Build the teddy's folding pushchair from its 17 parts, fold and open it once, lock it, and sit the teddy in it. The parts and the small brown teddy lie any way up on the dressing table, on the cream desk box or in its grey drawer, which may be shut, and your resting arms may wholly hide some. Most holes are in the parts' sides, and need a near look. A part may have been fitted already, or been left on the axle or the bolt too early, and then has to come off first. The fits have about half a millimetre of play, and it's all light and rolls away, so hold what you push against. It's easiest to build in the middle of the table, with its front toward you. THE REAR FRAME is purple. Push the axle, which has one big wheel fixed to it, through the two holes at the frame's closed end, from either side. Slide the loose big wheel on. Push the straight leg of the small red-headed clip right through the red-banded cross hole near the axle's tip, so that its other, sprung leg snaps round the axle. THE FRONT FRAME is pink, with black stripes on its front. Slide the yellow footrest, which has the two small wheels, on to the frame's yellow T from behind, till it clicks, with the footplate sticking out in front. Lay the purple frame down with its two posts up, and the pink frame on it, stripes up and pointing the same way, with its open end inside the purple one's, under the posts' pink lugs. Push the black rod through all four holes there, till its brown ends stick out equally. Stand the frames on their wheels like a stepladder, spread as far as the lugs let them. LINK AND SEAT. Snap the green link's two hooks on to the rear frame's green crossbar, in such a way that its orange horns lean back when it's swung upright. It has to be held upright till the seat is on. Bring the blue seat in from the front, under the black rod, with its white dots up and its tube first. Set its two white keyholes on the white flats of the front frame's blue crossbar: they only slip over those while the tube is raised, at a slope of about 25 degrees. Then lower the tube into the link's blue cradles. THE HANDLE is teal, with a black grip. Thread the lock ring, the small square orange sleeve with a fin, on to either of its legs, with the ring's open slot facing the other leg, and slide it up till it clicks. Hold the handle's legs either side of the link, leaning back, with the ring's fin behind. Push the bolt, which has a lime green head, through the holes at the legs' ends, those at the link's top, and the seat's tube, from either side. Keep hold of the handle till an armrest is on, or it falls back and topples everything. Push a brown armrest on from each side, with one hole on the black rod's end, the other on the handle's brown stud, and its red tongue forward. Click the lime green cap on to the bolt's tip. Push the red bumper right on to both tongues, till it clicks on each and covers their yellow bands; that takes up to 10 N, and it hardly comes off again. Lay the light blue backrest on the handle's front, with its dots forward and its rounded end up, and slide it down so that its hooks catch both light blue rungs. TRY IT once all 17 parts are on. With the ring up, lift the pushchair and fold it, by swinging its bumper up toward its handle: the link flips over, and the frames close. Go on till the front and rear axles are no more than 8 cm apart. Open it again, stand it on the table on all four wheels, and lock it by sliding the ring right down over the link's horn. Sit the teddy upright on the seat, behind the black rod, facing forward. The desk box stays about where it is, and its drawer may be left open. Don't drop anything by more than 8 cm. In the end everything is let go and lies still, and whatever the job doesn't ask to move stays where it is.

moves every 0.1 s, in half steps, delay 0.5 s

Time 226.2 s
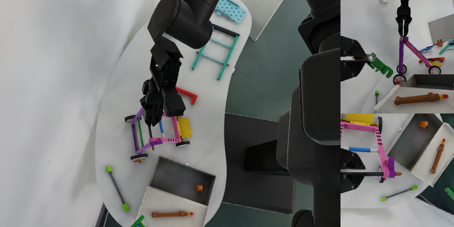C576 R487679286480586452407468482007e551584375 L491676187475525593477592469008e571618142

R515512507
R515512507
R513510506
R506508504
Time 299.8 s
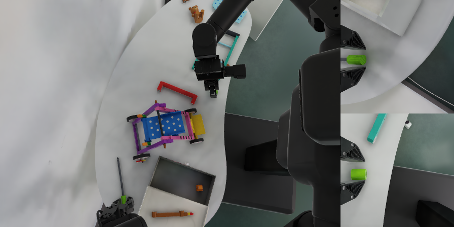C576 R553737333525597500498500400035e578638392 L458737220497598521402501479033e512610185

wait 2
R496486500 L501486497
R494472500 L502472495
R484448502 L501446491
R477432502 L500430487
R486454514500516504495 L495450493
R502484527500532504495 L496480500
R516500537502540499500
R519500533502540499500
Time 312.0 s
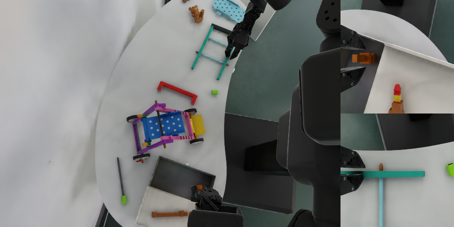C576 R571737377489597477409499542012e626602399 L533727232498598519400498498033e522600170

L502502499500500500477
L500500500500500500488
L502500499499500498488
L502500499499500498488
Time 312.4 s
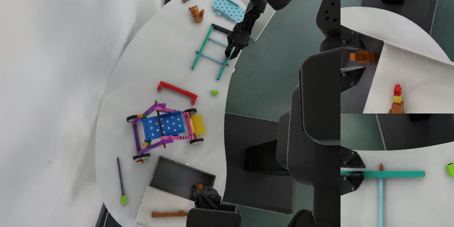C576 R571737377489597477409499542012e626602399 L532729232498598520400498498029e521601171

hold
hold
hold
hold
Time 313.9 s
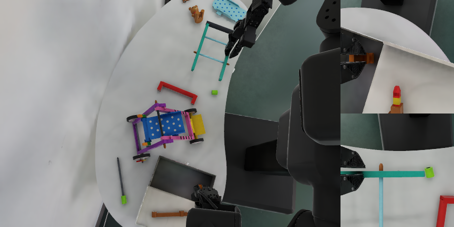C576 R565723370477594476405484528012e632594395 L534728231500598518400500497014e522600170

R465462451500474528490 L496466523506474476490
R463460452501474530490e492490501 L495468521506474476490
R462460450501474530490e488494502 L498468522505476474490
R466462449502472527490 L497468520503476475490
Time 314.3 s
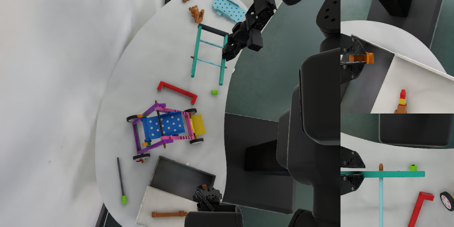C576 R560718364468591473405471515012e633592394 L536718233507598520401510490014e525594168

R464462450502472527490 L497468520503474475490
R459460449500472528490 L499470520505474474490
R459458447501472530490 L501470519505474474490
R458458450501472530490 L501470519503474475490
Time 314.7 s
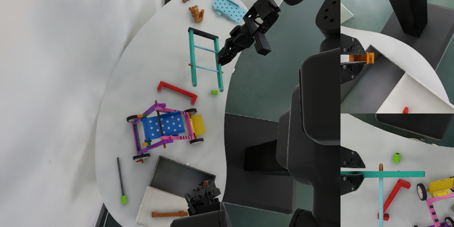C576 R552711355455583467412452498012e633591394 L538711237523594526409530473014e527592166

R459458449501472530490 L501470519503476475490
R458458452501472530490 L503472518503476475490
R459458454501474530490 L503472518503474473490
R456458452501474532490 L504472518505474473490
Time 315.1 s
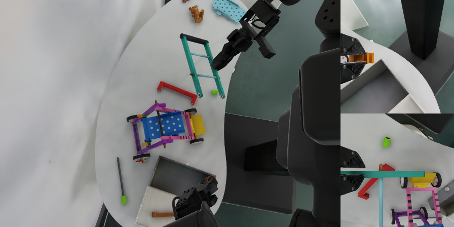C576 R545703346447574458425436481012e632592395 L539705242536587534423549458014e528591166

R458458452502472529490 L506474515503474473490
R460458451502472529490 L508474516503474473490
R456456452501472532490 L506472517505476473490
R458458452501472530490 L506472517505476473490
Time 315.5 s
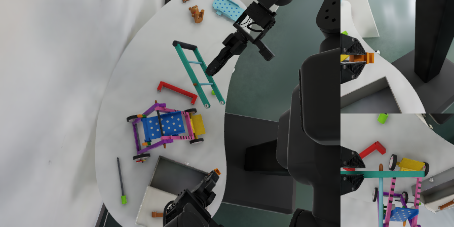C576 R538696336443563447445423468012e629596397 L541698246546577544443564448014e528591166

R459458454501474530490 L506474517502474471490
R458458452501474532490 L508474516502474471490
R458458452501472532490 L508474514503474473490
R458456452501472530490 L508474514505474473490
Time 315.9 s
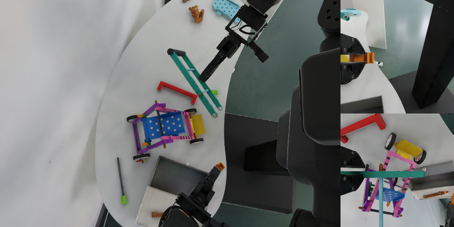C576 R530688326442551437469414459012e625601399 L543691250551566556468575442014e529592165

R459456454501474530490 L508472516505476473490
R459456454501474532490 L508472516502476471490
R458456452501472532490 L508472516502476471490
R458454452501472532490 L510472515505476473490
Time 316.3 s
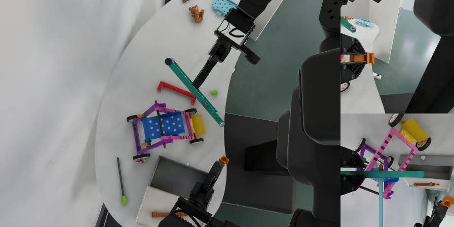C576 R523681317446540426496411454012e617608401 L545685254552553567495580440014e530594163

R458454452501474532490 L512472515505476473490
R459456454501474530490 L513472517502476471490
R462458457500476528490 L510474515503478475490
R472468472501484519490e462530489 L508484510503486484490
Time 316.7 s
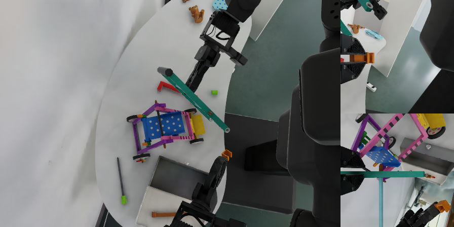C576 R516673307454531417523413456012e607615402 L546678258549540578523580445014e532596160

R487484488501494508490e485520495 L504480511502484482490
R495494498 L502474516501482480490
L505478513501486485490
R497496499 L499484509502494493490
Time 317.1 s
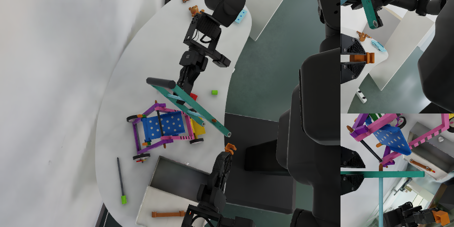C576 R508666298465523409548421462012e596621401 L548672262541528587548574453014e536597157

R497496499 L492486507
R497496499 L490488508
L491492505500500500490
L493492505499498498490
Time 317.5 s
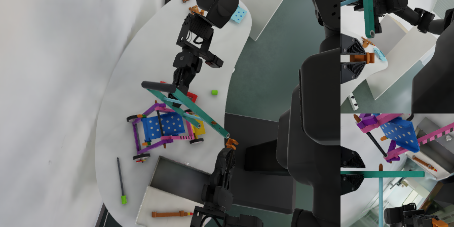C576 R506663295469522408554424464012e592625400 L548667265533522592563567461014e539597155

L493492505
L493492505
L497496503
hold
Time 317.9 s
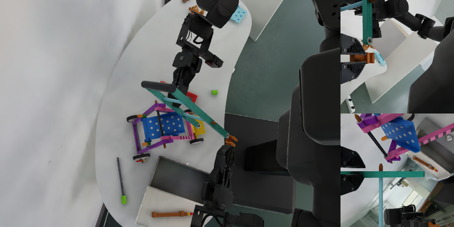C576 R506663295468521408554424464012e591625400 L547664266532520593565566463014e539596155

hold
hold
L478516487496496512490
L452530475494490524490
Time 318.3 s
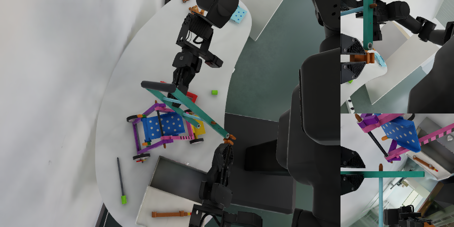C576 R506663295468521408554424464012e591625400 L545662267531520593567565464014e539594156

L448528477496490523490
L450526476497490525490
L444530472494488528490
L450526474494488524490
L450526474496490523490
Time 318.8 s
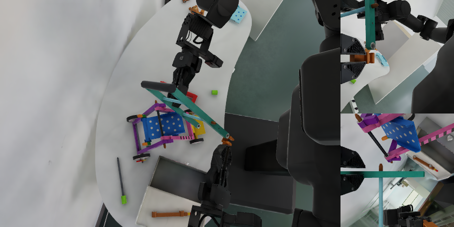C576 R506663295468521408554424464012e591625400 L543664266529523593563568464014e540594155

L444532472495490526490
L450526476496490523490
L450526476496490523490
L444532472493488526490
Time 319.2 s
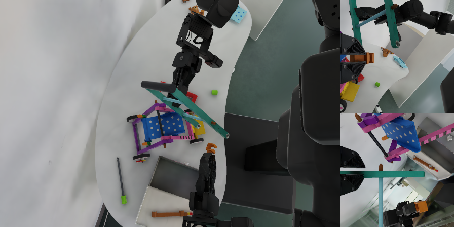C576 R506663295468521408554424464012e591625400 L532670261517530594553578465014e545594152

L450526474494490524490
L454524475496490523490
L444530472495488526490
L454528475495490521490
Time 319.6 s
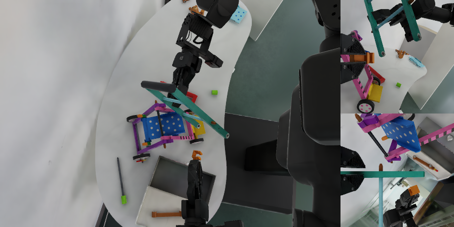C576 R506663295468521408554424464012e591625400 L522676256505535594541584466014e548594151

L452526475496490523490
L444530472494488530490
L457524476496490523490
L460520479497492525490
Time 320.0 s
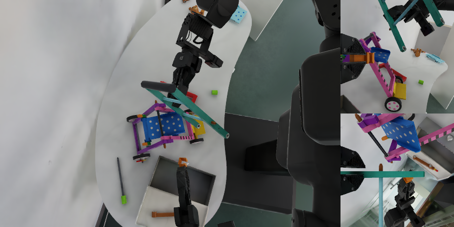C576 R506663295468521408554424464012e591625400 L512682250492539592528589465014e550595149

L448522477496492534490
L450516480499492537490
L456508485499494537490
L467502491499496537490
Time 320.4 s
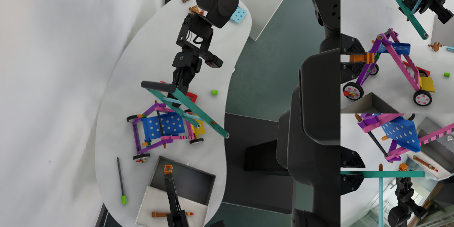C576 R506663295468521408554424464012e591625400 L501687245478539589514592463014e552598148

L473496495501498538490
L480490499503500537490
L481486501501500536490
L484482504501502538490
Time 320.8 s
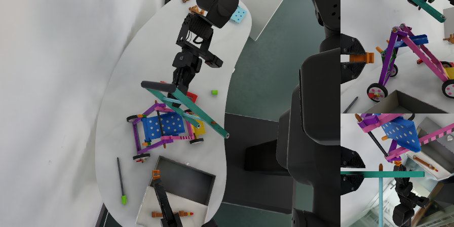C576 R506663295468521408554424464012e591625400 L491690241464534587493592462014e554604146

L488478507503504537490
L488476509503504537490
L489470511503504537490
L491470510503504537490
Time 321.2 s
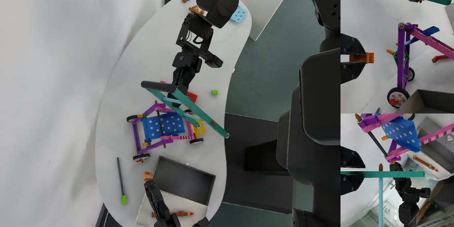C576 R506663295468521408554424464012e591625400 L485688240456522587468587462014e557611145

L491470510504504539490
L495470510506506538490
L500472511506506538490
L507474512506508538490
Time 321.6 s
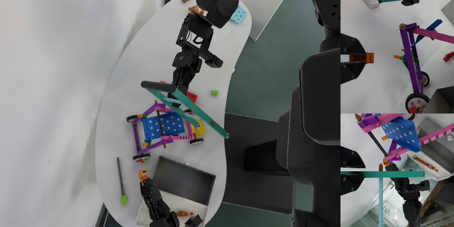C576 R506663295468521408554424464012e591625400 L483683242455508589444575465014e560620145

L513474512506510538490
L520478514505510537490
L525480514507512536490
L536484516507514536490
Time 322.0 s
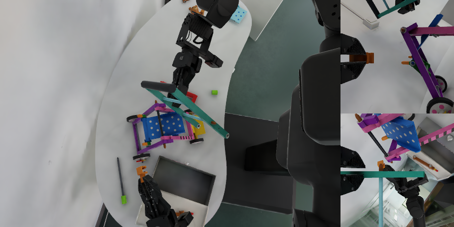C576 R506663295468521408554424464012e591625400 L483677245459493591424557470014e564631146

L541486517507514536490
L550488520508518533490
L556490519508518531490
L561492520506518532490
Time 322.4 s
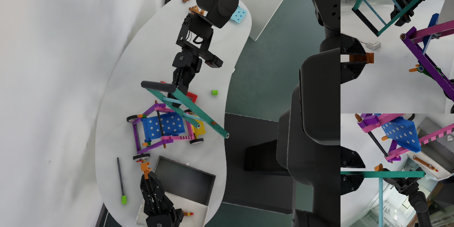C576 R506663295468521408554424464012e591625400 L487672248471480593409535479014e567642150

L565494520508520531490
L565494520508522531490
L566494522508522531490
L566494522508520533490
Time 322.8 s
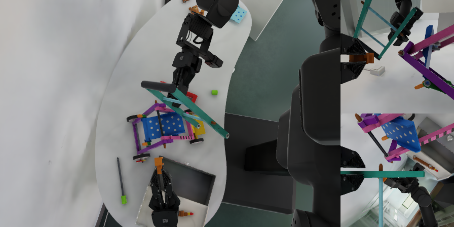C576 R506663295468521408554424464012e591625400 L497669251489469595401512493014e568651155

L568494521508520531490
L568494521508520531490e485512516
L568492521508522531490e478508515
L571494523506524532490
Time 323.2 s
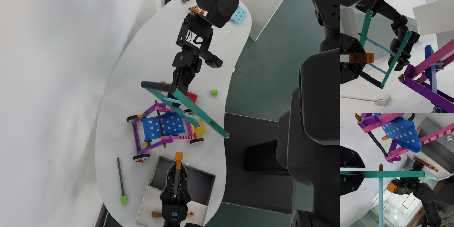C576 R506663295468521408554424464012e591625400 L511668255512465593401489508014e569658160

L565494520507520529490
L542494514505512519490
L534494511504510516490e475494503
L536494510504512518490e470490499
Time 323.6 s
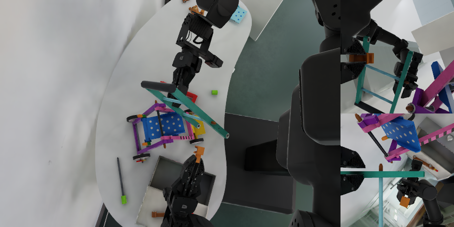C576 R506663295468521408554424464012e591625400 L526667260533466588409466521014e568662164

L536496510504514516490
L530498510503510514490
L520496507504506509490
L516486513504508511490e468488501
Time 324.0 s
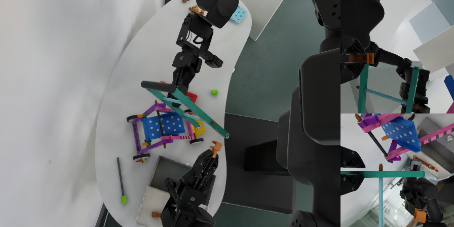C576 R506663295468521408554424464012e591625400 L537666263549470582419450530014e565664166

L517476521504512516490e455486504
L509482514500510513490
L504492505
hold
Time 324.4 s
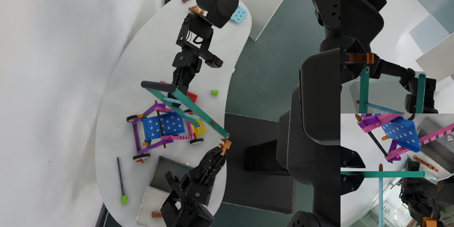C576 R506663295468521408554424464012e591625400 L542666264558474577427441535014e561663167

hold
hold
L501498504501498502490
L498498505
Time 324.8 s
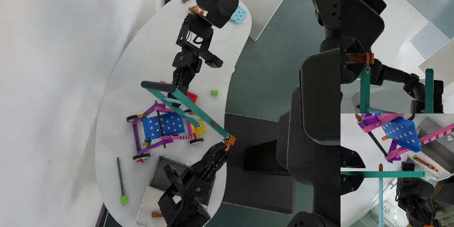C576 R506663295468521408554424464012e591625400 L545662267564477574434435537014e556662167

hold
Le490494497
Le490492497
hold
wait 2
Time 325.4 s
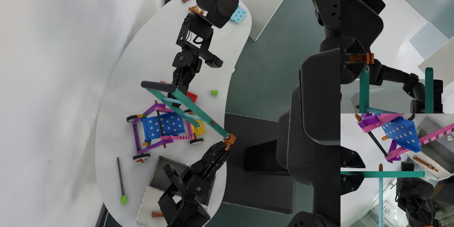C576 R506663295468521408554424464012e591625400 L545662268563478574434435537014e556661167

L498500501
L498498501
L493494503
L488488507e478488500
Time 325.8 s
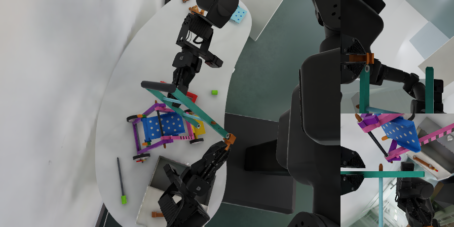C576 R506663295468521408554424464012e591625400 L544662268563478574434435537014e554660167

L482482509e470484501
L478480510
R504502499 L468468516
R507504497 L458458520
R514506492 L453452522
R521506488499494496490 L449450524
R528506483499492496486 L447448524504496499490
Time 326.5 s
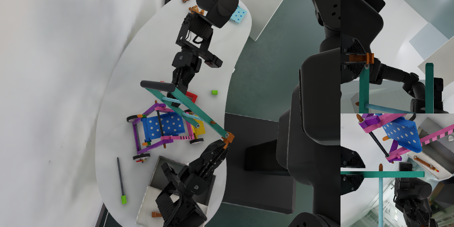C576 R505662296468521408555425464012e591625400 L543661269564479574435434538014e551659167

R529506481499492496486 L447448524504496499490e462484512
R538510475498490494486 L457458516506494498490e472486506
R541510474497488493484 L467476510503492497490
R561518458496482491484 L488488502
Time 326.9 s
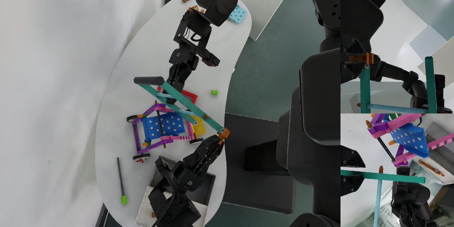C576 R502662298464521409555426461015e592624400 L538656272566480573436434540014e547658169

R556516462496484491484 L486488503
R550510464497486493490 L482488504503496497490
R549510466497486493490 L482488504503494497490
R549510466497486493490 L481488505502494495490
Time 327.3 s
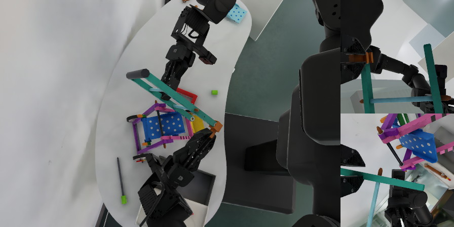C576 R498660301461521411555427459017e592624400 L532650275565480573436434539014e542656171

R547508467497486493490 L481488505502494495490
R547508467497486493490 L481488505502494495490
R547508467495486493490 L481488505502494495490
R547508467495486493490 L481488505502494495490
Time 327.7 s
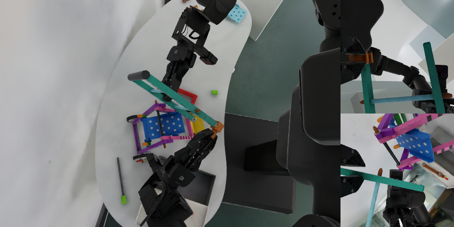C576 R499661300462521410555427459017e592624400 L533650275566480572437433539015e542656171

R547506467495486493490 L481488505502494495490
R547506465495488493490 L481488505502494495490
R547506465495488493490 L481488505500494496490
R547506467495486493490 L481486505500494496490
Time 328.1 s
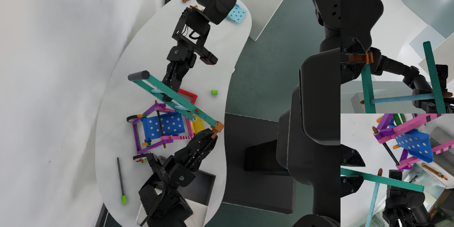C576 R499662300462522410554427459017e592624400 L533650275566480572437433539015e542656171

R546506468495486493490 L481486505502494495490
R546506468496486495490 L481488505502494495490
R546506468496486495490 L479488506502494495490
R545504466495486493490 L479488506502494495490
R545504466495488493490 L478488504502494495490
R546504468495488493490 L478488504502494495490
R546504468495486493490 L481490505501494497490
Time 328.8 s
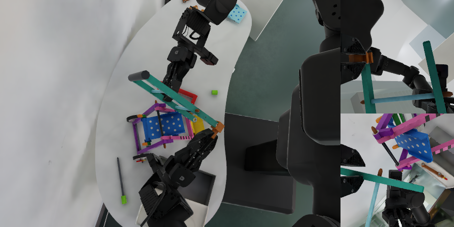C576 R499662300462522410554427459018e592624400 L533650275566480572437433539015e542656171

R545504466495486493490 L481490505501494497490
R545504466495486493490 L481490505500494496490
R543504467495488493490 L478488504502494495490
R543504467495488493490 L478488504502494495490
R543504467495486493490 L484490504498494490490
R545504466495486493490 L488494502496492482490
R544504469496488495490 L492496501494492479490
R540500470496488495490 L494500502492492478490
R538498471496488495490 L496500501492492479490
R534498472496488495490 L498500501492492479490
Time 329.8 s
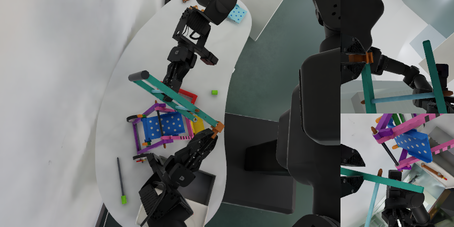C576 R500662300462522410554427459018e592624400 L533650275566480572436433539015e542656170

R532496473495490498490 L494498502496494484490
R529496474495492498490 L491498504499496492490
R528496477495492498490 L481494507
R528496479497492497490 L476490509
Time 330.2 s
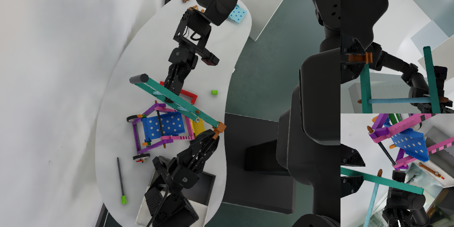C576 R501663299463523410554426459018e592624400 L534650274562476575429443540014e545654167

R530496478497492497490 L471486513
R531498475496490495490 L467484515500494496490
R532498473494490496490 L464482513500494496490
R536498471494488496490 L462482512500494496490
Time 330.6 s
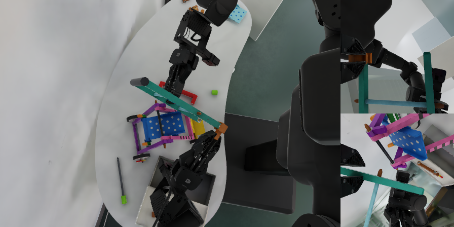C576 R502663299464523409554426460018e592624400 L535650274559475577425448541014e546653165

R537498469496488495490 L460482513501494497490
R541500467496488495490 L458482514501492497490
R543500467494486496490 L456480514500492496490
R546498463493486494490 L454480515500492496490
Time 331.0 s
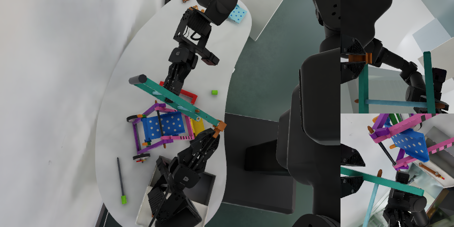C576 R501663300463523410554426459019e592624400 L534649275560475576425448542014e545653166

R548498463493486494490 L453482516500492496490
R549498460493484494490 L451484517500492496490
R549498460493484494490 L451486518499492496490
R551496459493484494490 L449488519499492496490
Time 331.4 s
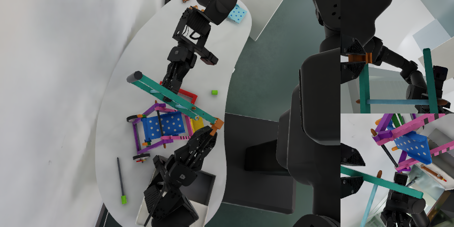C576 R499663301461523411554427458020e592624400 L532647277561475576426448542014e543653167

R552494457493484494490 L451490517498492494490
R552494457493484494490 L451494518498492494490
R554492456492482495490 L455496517496492495490
R554490456492482495490 L455498517496492495490
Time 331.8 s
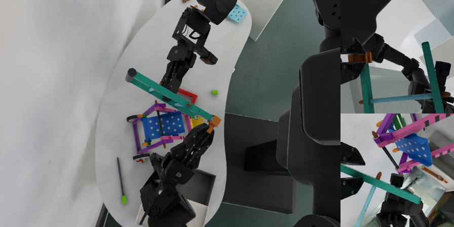C576 R499663301460523411553427457023e592624400 L529645278561474575426447542015e541653169

R553490454492482495490 L455500517496492495490
R551488455490482495490 L456500519496492495490
R551486455490484495490 L461504517496492495490
R551484455490484495490 L464508513496492495490
